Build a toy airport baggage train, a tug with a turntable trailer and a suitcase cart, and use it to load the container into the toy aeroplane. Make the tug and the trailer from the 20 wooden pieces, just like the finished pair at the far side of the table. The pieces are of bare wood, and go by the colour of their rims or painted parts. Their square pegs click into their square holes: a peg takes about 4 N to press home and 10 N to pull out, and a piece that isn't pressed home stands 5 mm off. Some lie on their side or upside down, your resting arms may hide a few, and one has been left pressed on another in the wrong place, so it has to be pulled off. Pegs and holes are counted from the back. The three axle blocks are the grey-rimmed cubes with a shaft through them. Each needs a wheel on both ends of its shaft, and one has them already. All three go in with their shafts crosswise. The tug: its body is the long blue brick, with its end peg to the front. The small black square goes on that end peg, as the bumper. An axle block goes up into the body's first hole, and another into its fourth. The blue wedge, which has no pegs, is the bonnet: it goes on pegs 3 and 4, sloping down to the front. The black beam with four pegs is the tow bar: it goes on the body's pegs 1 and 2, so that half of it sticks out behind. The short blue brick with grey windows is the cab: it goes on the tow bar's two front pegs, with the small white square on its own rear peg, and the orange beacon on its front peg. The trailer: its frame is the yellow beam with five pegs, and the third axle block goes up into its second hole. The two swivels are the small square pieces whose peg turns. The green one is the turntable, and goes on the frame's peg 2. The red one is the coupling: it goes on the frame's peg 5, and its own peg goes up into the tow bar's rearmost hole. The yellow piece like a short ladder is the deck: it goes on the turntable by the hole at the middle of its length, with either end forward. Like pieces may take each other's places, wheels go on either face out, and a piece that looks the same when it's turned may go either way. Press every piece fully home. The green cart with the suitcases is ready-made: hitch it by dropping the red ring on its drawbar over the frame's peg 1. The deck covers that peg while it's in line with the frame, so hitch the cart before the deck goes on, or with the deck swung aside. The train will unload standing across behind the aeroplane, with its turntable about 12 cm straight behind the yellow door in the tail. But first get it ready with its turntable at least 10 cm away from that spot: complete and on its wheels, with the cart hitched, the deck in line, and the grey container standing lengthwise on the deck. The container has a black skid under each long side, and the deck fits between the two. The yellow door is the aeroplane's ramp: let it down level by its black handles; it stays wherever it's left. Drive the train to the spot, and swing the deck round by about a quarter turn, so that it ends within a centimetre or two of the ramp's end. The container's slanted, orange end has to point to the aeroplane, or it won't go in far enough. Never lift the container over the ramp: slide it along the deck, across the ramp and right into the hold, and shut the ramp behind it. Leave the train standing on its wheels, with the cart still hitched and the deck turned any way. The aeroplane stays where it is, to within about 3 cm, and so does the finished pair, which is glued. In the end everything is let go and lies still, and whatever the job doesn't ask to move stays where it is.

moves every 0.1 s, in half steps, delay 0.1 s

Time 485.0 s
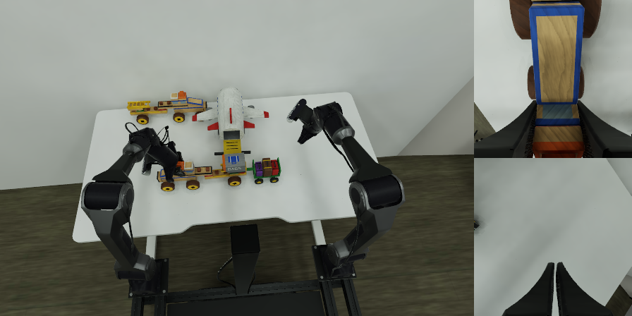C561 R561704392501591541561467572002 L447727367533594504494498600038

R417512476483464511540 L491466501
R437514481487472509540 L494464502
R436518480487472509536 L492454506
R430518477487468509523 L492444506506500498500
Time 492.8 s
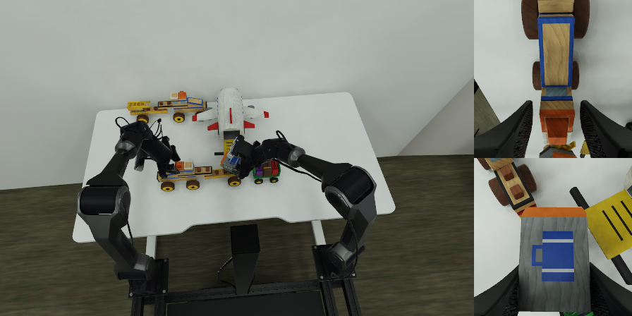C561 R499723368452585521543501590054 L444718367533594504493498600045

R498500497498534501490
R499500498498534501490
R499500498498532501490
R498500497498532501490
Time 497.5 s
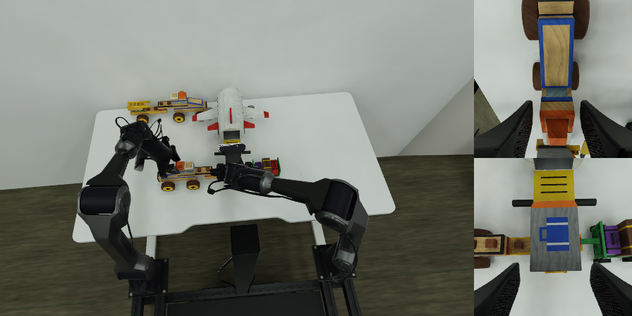C561 R495713359495585553600502507067 L444718367533594504493498600045

R514494445532504501500
R507522467532504501500
R501540487526502502500
R497546502520500501500
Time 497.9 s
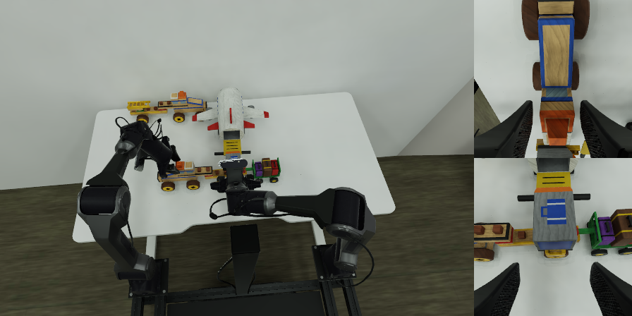C561 R496712351495576565600502506067 L444718367533594504493498600045

R494538506513498501500
R496534508506498498500
R497532509
R499534510
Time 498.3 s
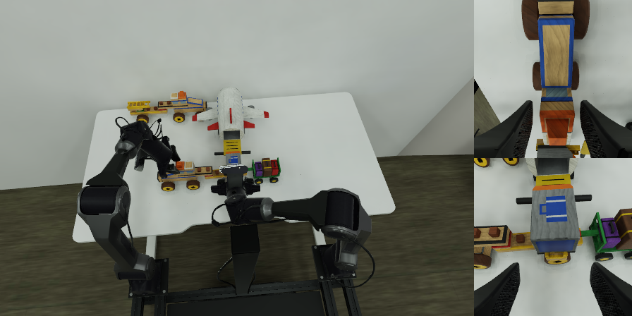C561 R496717351494571570600504505067 L444718367533594504493498600045

R499534510
R503532512
R504530514499502496500
R506530513
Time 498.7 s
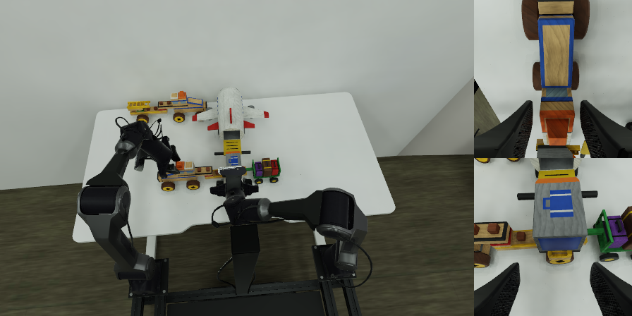C561 R495720352493571570600503506067 L444718367533594504493498600045

R506528513
R504520509
R504516509
R504514507501500497460
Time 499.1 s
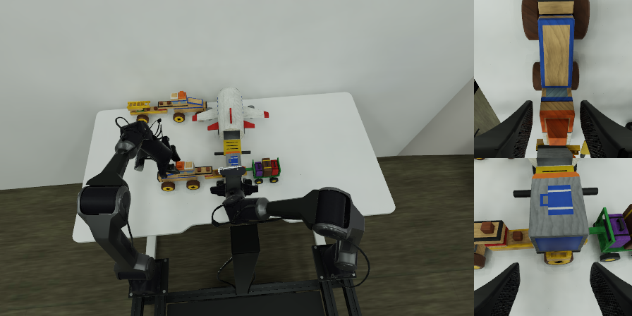C561 R495722353494572570600503506067 L444718367533594504493498600045

R504514507501500497460
R504514507501500497471
R504512507501500497490
R505510504
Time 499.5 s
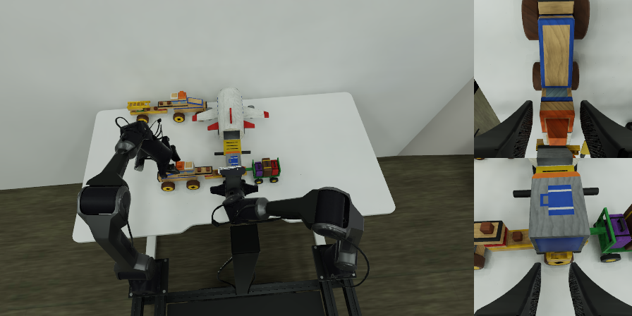C561 R495723354494571570600502506026 L444718367533594504493498600045

R504508502
R503504501
hold
hold
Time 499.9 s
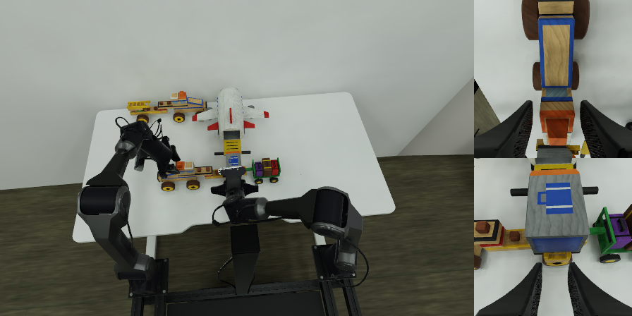C561 R495724354495571570600501506025 L444718367533594504493498600045

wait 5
R501504516
R502506532502496499500
R499506542
R495502544
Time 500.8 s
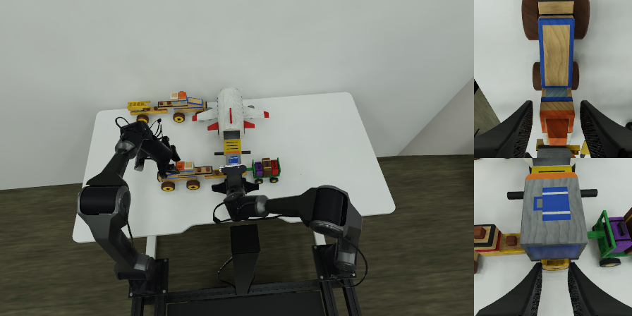C561 R496725357495571570600502505025 L444718366533594504493498600045

R494498545
R490494547
R489492548
R489492545
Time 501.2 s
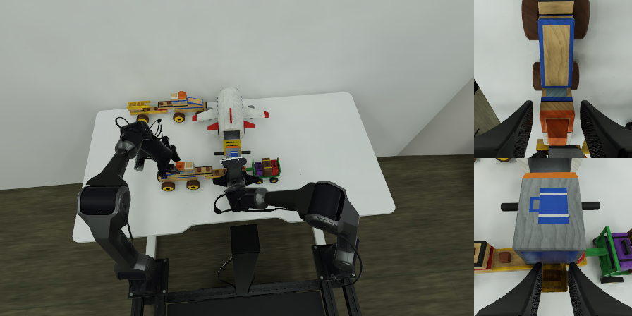C561 R496726364495572570600501506025 L444718366533594504493498600045

R490492543
R489492538
R489492534
R490492521
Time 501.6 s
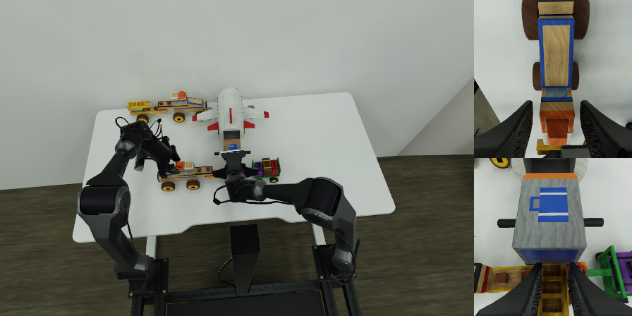C561 R496726371495571570600500507025 L444718366533594504493498600045

R491492518
R491492515
R491492518
R492494520
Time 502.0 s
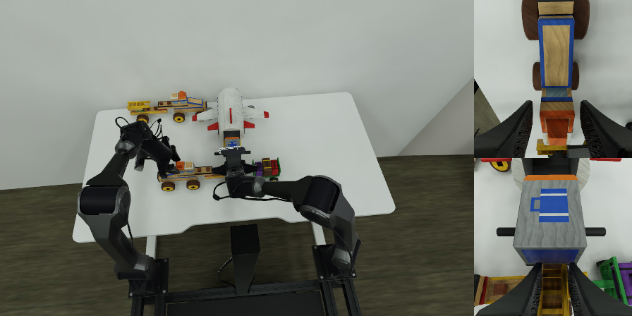C561 R496725374495571570600500507025 L444718366533594504493498600045

R492494520
R490494514
R491494508
R492494503
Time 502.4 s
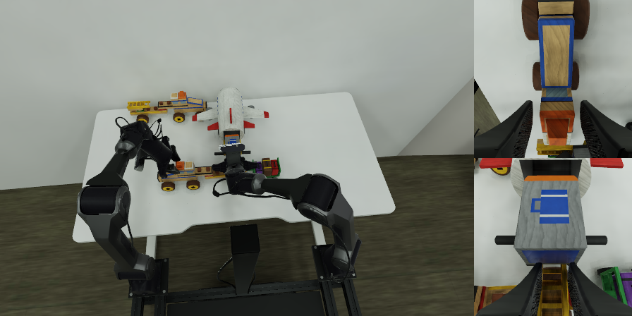C561 R495725376495571570600500507025 L444718366533594504493498600045

R492496503
R491496501
R492494503
R494496502
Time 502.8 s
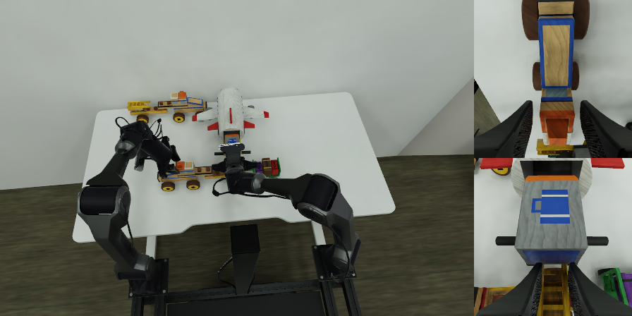C561 R495725376495571570600500507025 L444718366533594504493498600045

R496496501
hold
hold
hold
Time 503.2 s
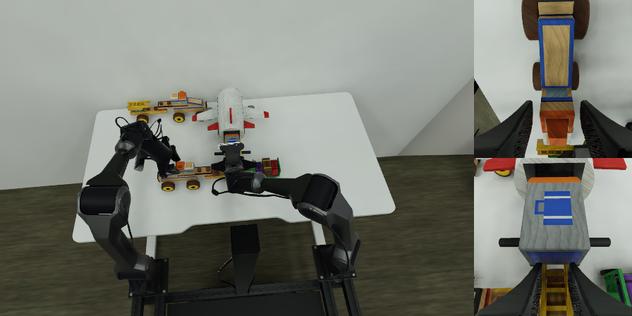C561 R494725377494571570600501507025 L444718366533594504493498600045

hold
R500500514
R499500527
R499498539
R500500540
R500500540
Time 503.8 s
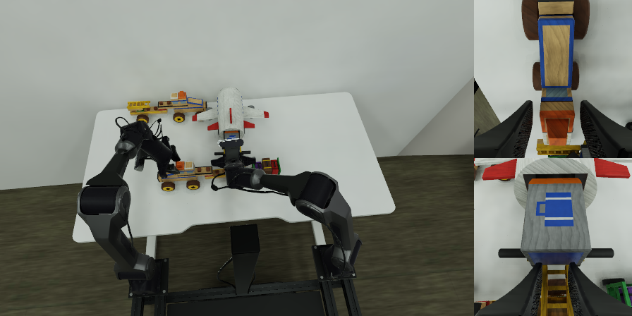C561 R494724381494571570600501507025 L444718366533594504493498600045

R500500540
R499500542
R499500542
R498500540
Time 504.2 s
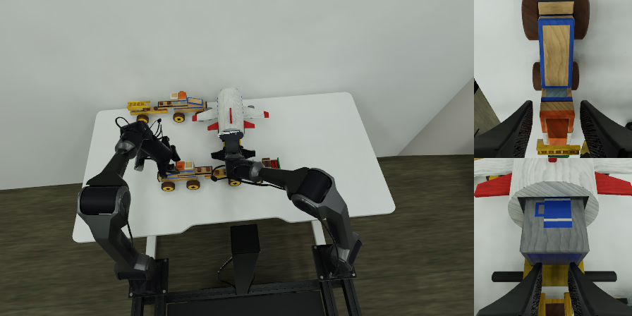C561 R494724388495571570600501507025 L444718366533594504493498600045

R499500539
R499500539
R499500542
R499500542500502500500
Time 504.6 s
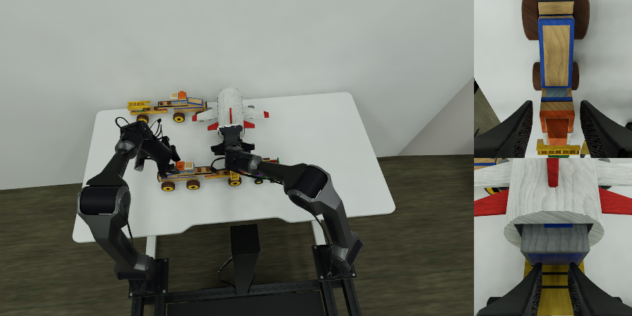C561 R494724395495571570600501507025 L444718366533594504493498600045

R499500542
R500500526
R503502512
R504498488
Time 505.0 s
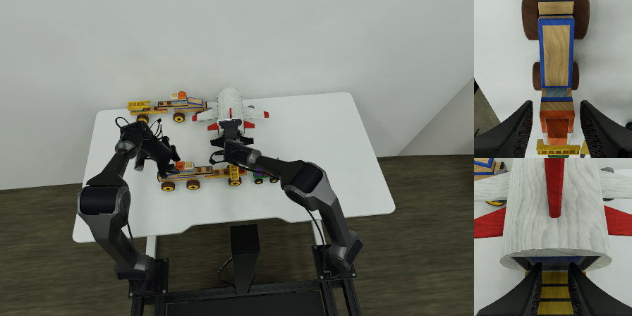C561 R493724401495571570600501506025 L444718366533594504493498600045

R501496473
R503494465
R500492471
R500490474
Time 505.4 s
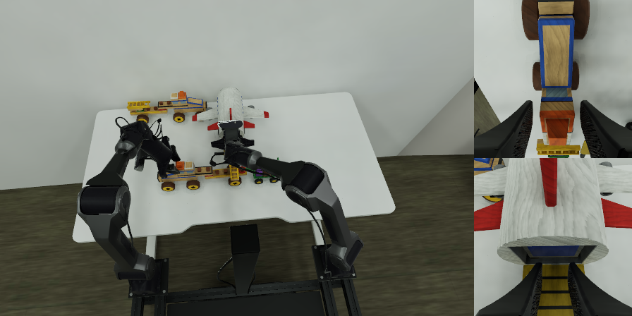C561 R493725398495572569600501506025 L444718366533594504493498600045

R502490474
R504490473
R502490474
R503490476
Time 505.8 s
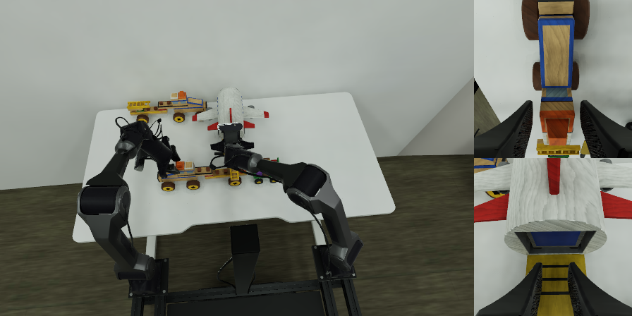C561 R493724395494572569600502506025 L444718366533594504493498600045

R503492476
R504492481
R504494485
R505494489
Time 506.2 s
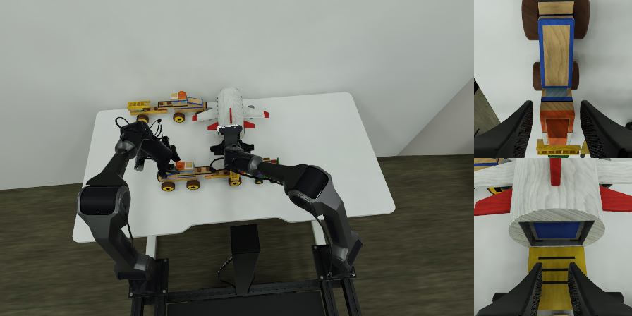C561 R493723393494572569600502506025 L444718366533594504493498600045

R504494492
R504494492
R504494492
R503496493
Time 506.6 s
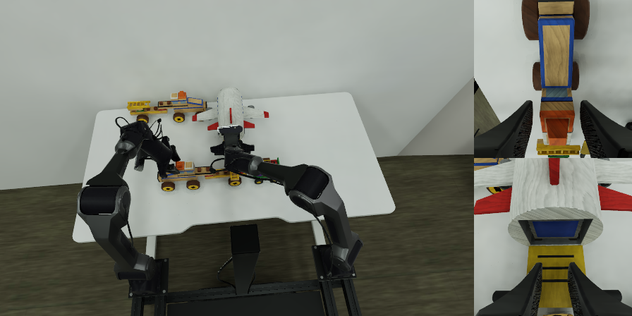C561 R493723392495572570600502506025 L444718366533594504493498600045

R501498497
hold
hold
hold
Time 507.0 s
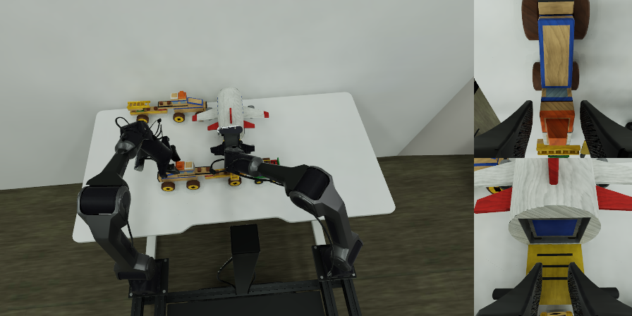C561 R494723392495571570600501506025 L444718366533594504493498600045

R506472498502494496500
R514446496504490495500
R522436490502480484500
R528444484499472477500
R529464483496468472500
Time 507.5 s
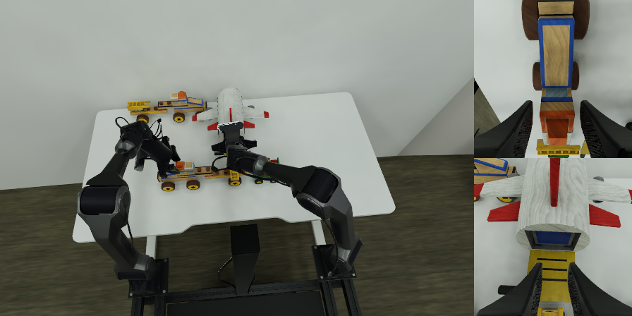C561 R495714390493570571599496514025 L444718366533594504493498600045

R533480485493466468500
R532490486492466469500
R531496485492466469500
R529500486493464471500
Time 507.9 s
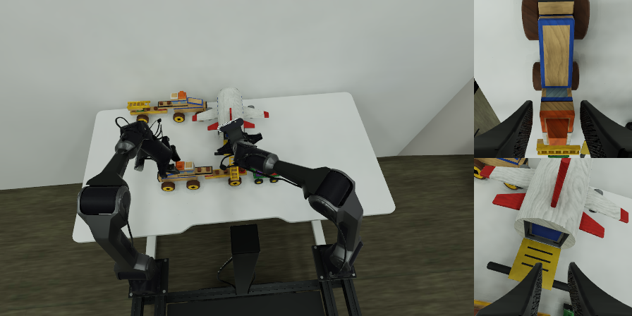C561 R500709387491573568592480533025 L444718366533594504493498600045

R527502487493464471500
R524504486494464473500
R520504487493462476500
R517506489495462477500
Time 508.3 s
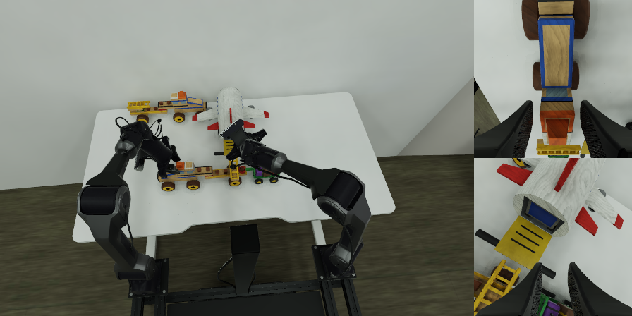C561 R505709384491577563579466552025 L444718366533594504493498600045

R515508490496460479500
R512510490496460479500
R511510491497458481500
R509512492498458479500
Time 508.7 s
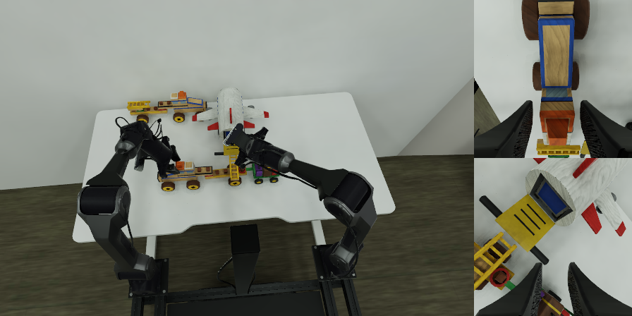C561 R508710381489580558560458568025 L444718366533594504493498600045

R508512494500458481500
R507516496500460481500
R508516497499460484500
R504520499499458484500
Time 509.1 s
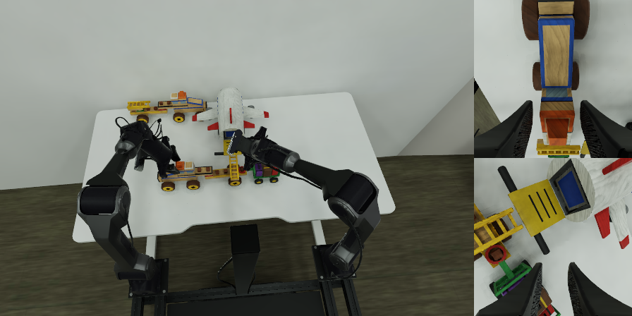C561 R511713379487583554536453581025 L444718366533594504493498600045

R504524502499458484500
R501532509502458484500
R499538513502460484500
R497532514502472492500
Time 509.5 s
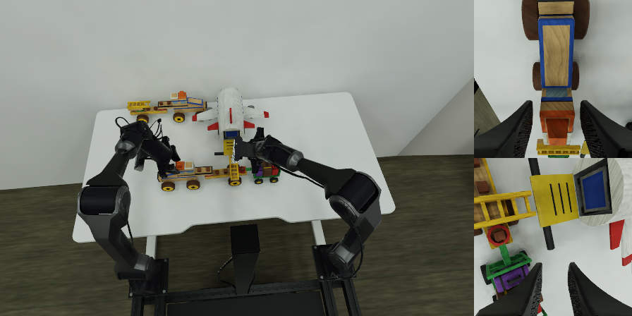C561 R513716379484585550509450586025 L444718366533594504493498600045

R494532516499484496500
R492530517498492501500
R491530518498494501500
R491524518
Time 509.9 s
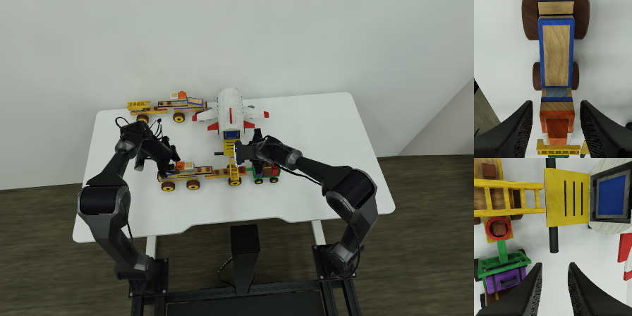C561 R513721380483586548497450587025 L444718366533594504493498600045

R491520518499496503500
R491518518
R490516521501496504500
R490514521
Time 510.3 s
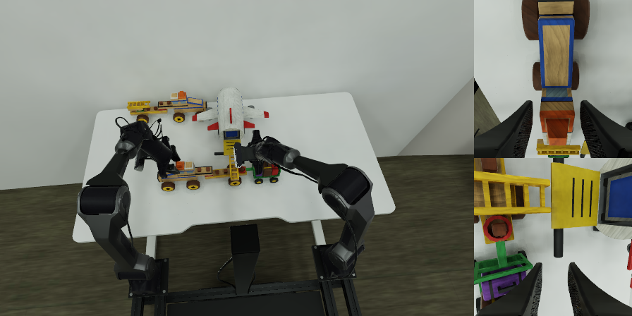C561 R513725381483587547494451587024 L444718366533594504493498600045

R491508518
R491504515
R490500514
R492500513
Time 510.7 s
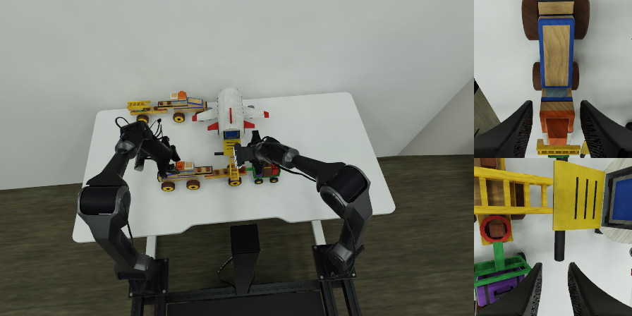C561 R513726382483587547492452587024 L444718366533594504493498600045

R492500513
R492498513
R492498510
R497498507
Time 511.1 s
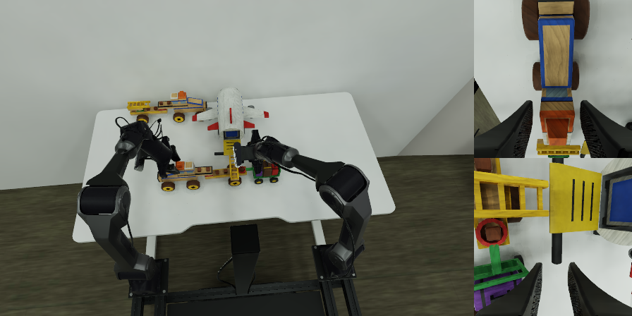C561 R512726383481586547494451587024 L444718366533594504493498600045

hold
hold
hold
hold
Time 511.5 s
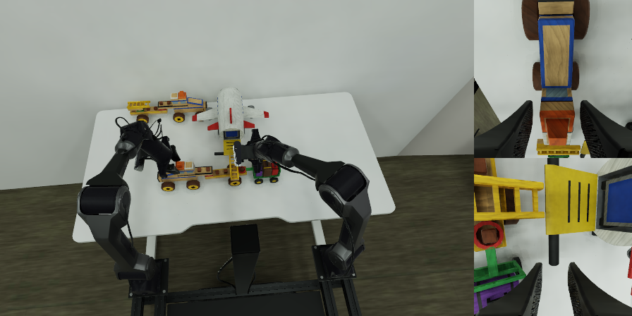C561 R512726384481586547495451587024 L444718366533594504493498600045

R494512506
R492522510
R492528513
R494520509
R497514509
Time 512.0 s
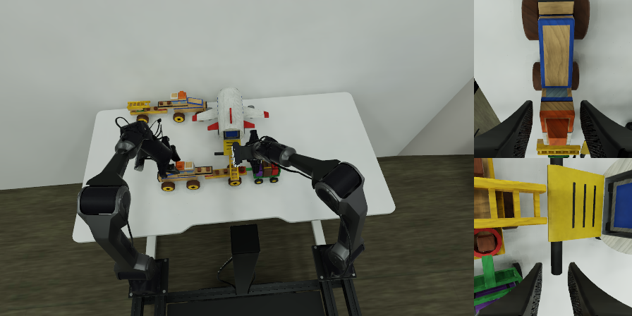C561 R510730385480586546494452587024 L444718366533594504493498600045

R498510511
R498512511
R498512511
R498514511
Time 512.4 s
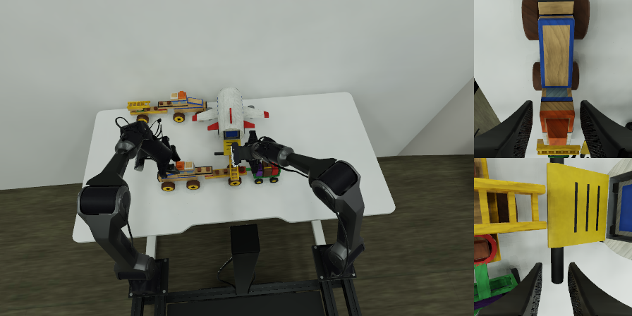C561 R510732386480586546494452587024 L444718366533594504493498600045

R499512510
R500506507
R503502505
R502498503502500499495
